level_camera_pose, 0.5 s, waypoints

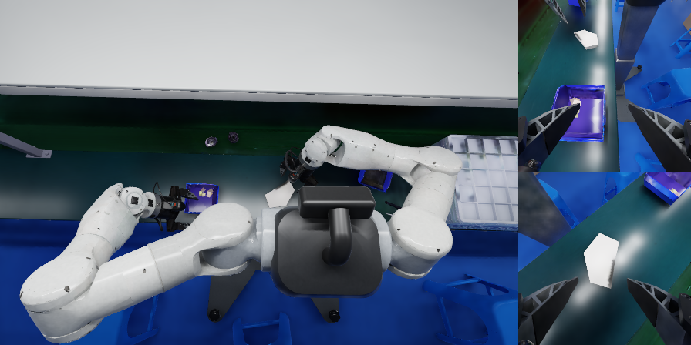R 134 958 225, -27 92 -27, -70 0 71, 79. L -223 924 109, 58 81 -2, -2 0 -100, 79. Camera 1030, 1 96 26, 100 -1 0
R534740306473592473430500571079 L444731277558581498498500400079

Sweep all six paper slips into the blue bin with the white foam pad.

R534739307473592473430500571079 L444731277558581498498500400080
